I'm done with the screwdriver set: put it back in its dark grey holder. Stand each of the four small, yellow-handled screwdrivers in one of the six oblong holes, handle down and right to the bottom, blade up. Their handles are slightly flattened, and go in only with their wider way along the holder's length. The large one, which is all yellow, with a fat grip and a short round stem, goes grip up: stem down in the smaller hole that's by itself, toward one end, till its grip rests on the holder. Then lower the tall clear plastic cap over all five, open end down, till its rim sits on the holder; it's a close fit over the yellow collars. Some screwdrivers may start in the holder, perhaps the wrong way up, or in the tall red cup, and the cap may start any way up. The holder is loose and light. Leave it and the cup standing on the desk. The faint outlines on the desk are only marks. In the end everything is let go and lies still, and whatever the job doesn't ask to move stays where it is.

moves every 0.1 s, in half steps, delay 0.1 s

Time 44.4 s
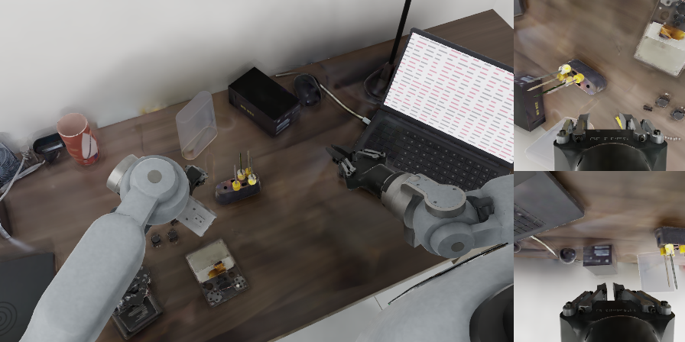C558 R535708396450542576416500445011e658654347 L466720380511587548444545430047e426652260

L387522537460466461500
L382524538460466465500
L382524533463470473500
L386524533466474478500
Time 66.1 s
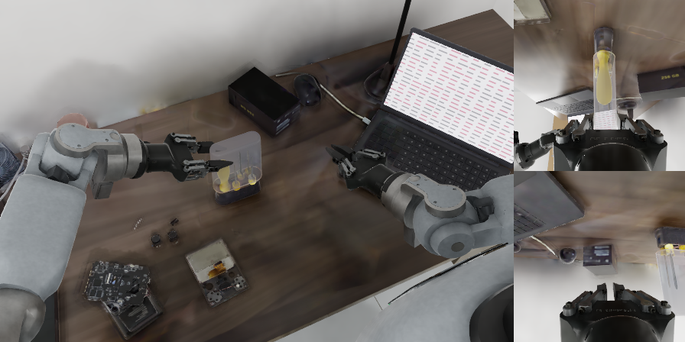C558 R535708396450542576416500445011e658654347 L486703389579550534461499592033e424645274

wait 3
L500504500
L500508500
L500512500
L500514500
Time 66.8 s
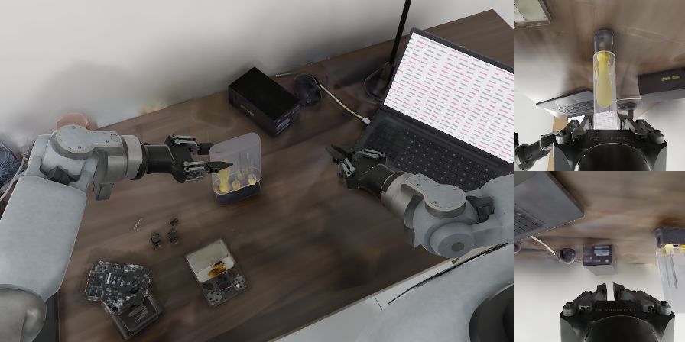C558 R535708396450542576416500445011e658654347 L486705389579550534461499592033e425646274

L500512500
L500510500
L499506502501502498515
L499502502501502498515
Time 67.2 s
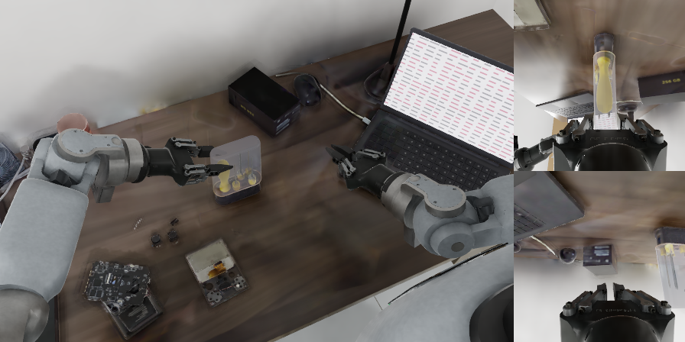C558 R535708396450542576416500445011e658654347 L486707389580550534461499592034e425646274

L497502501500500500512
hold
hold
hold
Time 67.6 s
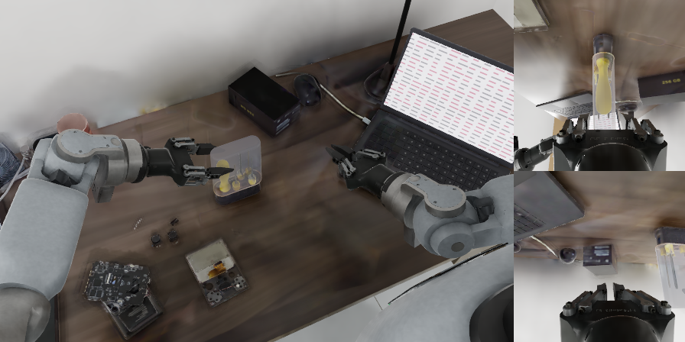C558 R535708396450542576416500445011e658654347 L486707389580550534461499592047e425647275

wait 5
R500500500500500500538 L493494497
R500500500500500500538 L484490492
R500500500500500500528 L474482490
R500500500500500500510 L471478491
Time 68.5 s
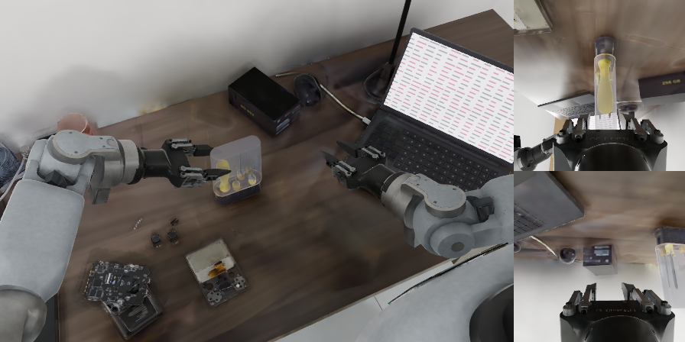C558 R535708396450542576416500445043e658654347 L484706387580550533462500592047e425646274

L465474491
L462472487
L443458482
L430444477
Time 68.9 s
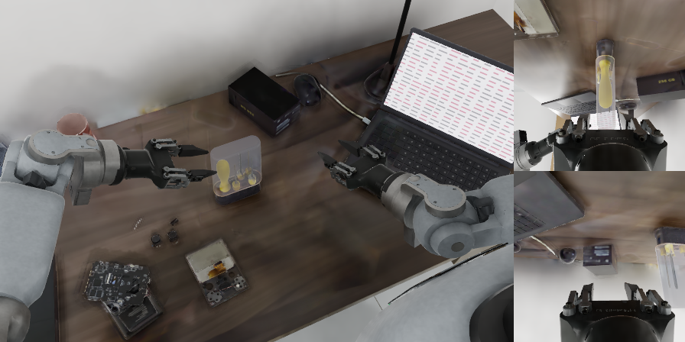C558 R535708396450542576416500445049e658654347 L478702385580550533462500592047e423644271

L432440482
L446444485
L467460491
L477474498
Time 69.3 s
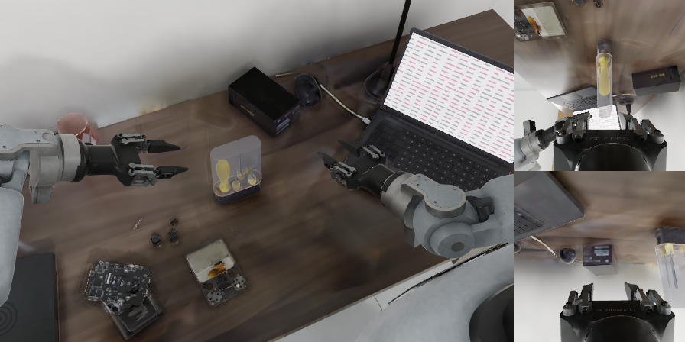C558 R535708396450542576416500445049e658654347 L465691380580550533462499592047e420638266

L492488499
L493494502e496486500
L497498503e496488500
hold
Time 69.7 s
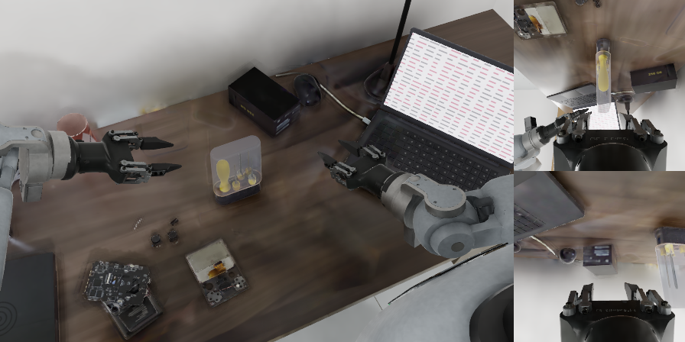C558 R535708396450542576416500445049e658654347 L464688379580550533462499592047e419636265

hold
L497498503
hold
hold
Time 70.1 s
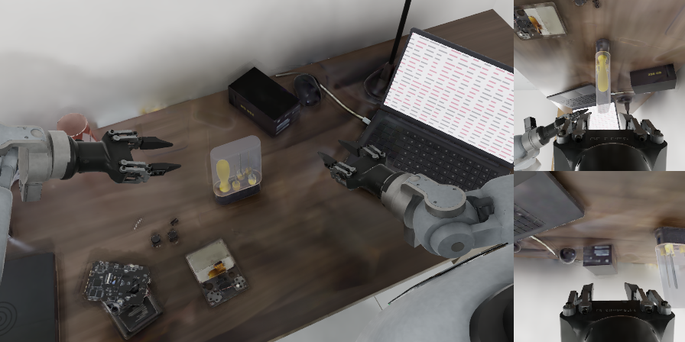C558 R535708396450542576416500445049e658654347 L464688379580550534462499592047e419635266

hold
hold
hold
hold
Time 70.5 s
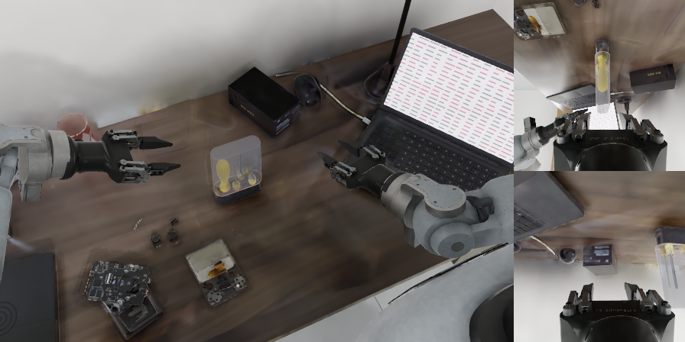C558 R535708396450542576416500445049e658654347 L463688379580550534462499592047e419635266

hold
hold
hold
hold
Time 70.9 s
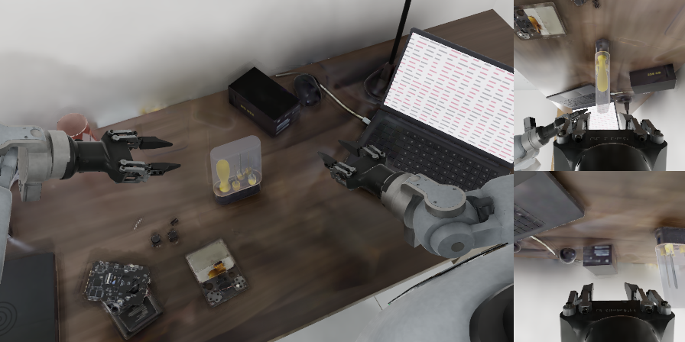C558 R535708396450542576416500445049e658654347 L463688379580550534462499592047e419635266

hold
hold
hold
hold
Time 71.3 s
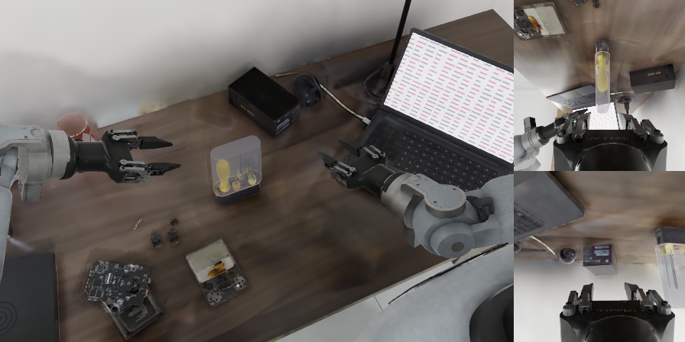C558 R535708396450542576416500445049e658654347 L463688379580550534461499592047e419635266

done
